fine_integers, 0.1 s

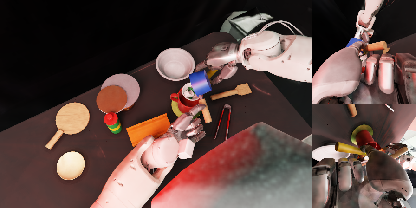R 456 -278 123, -8 35 -93, -97 -24 -1, 16, tips -41 -85 195, -38 -108 195, -23 -78 100, -3 -80 92, 15 -86 82. L 358 -190 175, 7 -92 39, 0 -39 -92, 16, tips -40 88 191, -40 114 194, -19 78 98, 0 79 92, 19 85 82. Camera 203 79 817, 34 -20 -92, -51 -86 0
45580,-27791,12323,-22662,17788,4089,1632,-4123,-8484,19474,-3831,-10799,19510,-2280,-7820,10025,-285,-8009,9237,1507,-8605,8174,35800,-19012,17464,-919,17099,-25910,1584,-3969,8805,19112,-4011,11391,19382,-1901,7824,9814,48,7925,9236,1908,8520,8164

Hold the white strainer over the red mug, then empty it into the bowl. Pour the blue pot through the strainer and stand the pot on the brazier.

45660,-27876,12870,-22582,17882,4074,0,-4123,-8482,19475,-3831,-10799,19509,-2275,-7812,10033,-285,-8009,9237,1504,-8609,8170,36080,-18612,17531,1536,18290,-24897,0,-3973,8799,19115,-4011,11392,19383,-1896,7816,9823,53,7917,9246,1907,8521,8163
